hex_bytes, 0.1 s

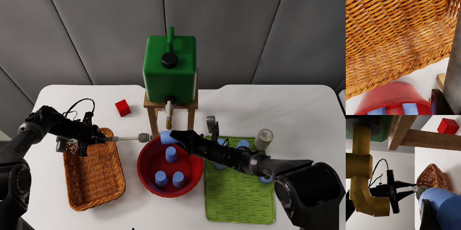R -6 705 366, -86 19 47, 21 98 -2, 35. L -262 758 387, 44 89 15, 3 -18 98, 14. Camera 896, -2 84 54, 100 2 0

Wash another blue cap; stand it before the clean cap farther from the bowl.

800800800800800800FFF7FE806801800800800FFF
